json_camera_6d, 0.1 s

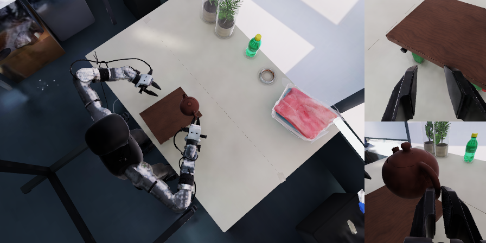R 61 -12 1092, 18 -90 39, 98 19 -1, 8. L -119 -142 1193, 80 45 39, -38 89 -24, 32. Camera 1257, -1 -26 -97
{"right": {"position": [0.061, -0.012, 1.092], "rotation": [0.063, -0.386, -0.920, 0.981, 0.192, -0.014], "gripper": 0.008}, "left": {"position": [-0.119, -0.142, 1.193], "rotation": [0.454, -0.042, -0.890, -0.383, 0.893, -0.237], "gripper": 0.032}}

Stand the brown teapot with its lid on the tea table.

{"right": {"position": [0.013, -0.017, 1.091], "rotation": [0.045, -0.413, -0.910, 0.999, 0.009, 0.046], "gripper": 0.000}, "left": {"position": [-0.118, -0.142, 1.193], "rotation": [0.454, -0.041, -0.890, -0.384, 0.893, -0.237], "gripper": 0.033}}
